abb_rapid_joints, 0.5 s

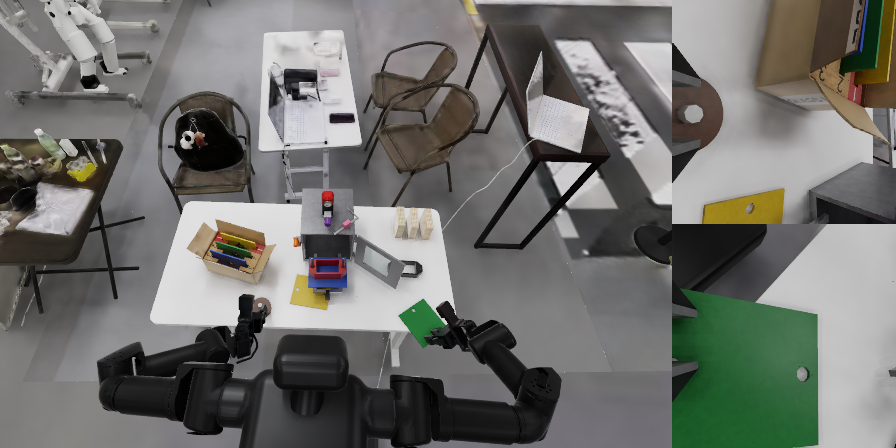R joints -4 -86 40 -100 -55 20 32, 324 -409 22, 22 45 -87, 69 -70 -19, 33. L joints -12 74 -60 -131 74 0 55, 366 245 76, 76 0 -65, 0 -100 0, 40. Camera -106 -48 1380, 56 2 -83, 6 -100 2
T_ROB_R: MoveAbsJ [-4.3,-85.8,40.0,-99.6,-55.5,20.3,31.8], vmax, fine, tool0;
T_ROB_R: g_MoveTo 32.9;
T_ROB_L: MoveAbsJ [-12.3,74.0,-60.1,-131.3,74.5,-0.4,55.2], vmax, fine, tool0;
T_ROB_L: g_MoveTo 39.8;

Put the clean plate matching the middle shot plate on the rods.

T_ROB_R: MoveAbsJ [-1.7,-95.8,42.9,-109.4,-58.1,12.8,19.4], vmax, fine, tool0;
T_ROB_R: g_MoveTo 32.2;
